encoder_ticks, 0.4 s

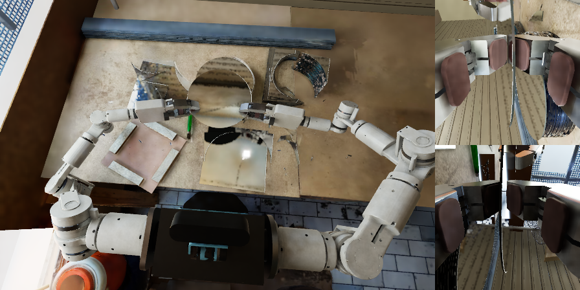R joints 3 56 -38 -66 34 -56 -38, 569 -85 133, 18 98 -9, 0 9 100, 16. L joints 48 50 -43 -76 44 -51 -1, 563 115 135, 27 -95 -13, 4 15 -99, 15. Camera 68 -9 1088, 31 2 -95, 8 -100 1
2079,2683,1619,1294,2439,1407,1619,16,2599,2618,1560,1181,2549,1468,2038,15

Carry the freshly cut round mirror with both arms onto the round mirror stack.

2081,2691,1612,1316,2433,1413,1641,16,2550,2649,1589,1244,2553,1444,2037,15
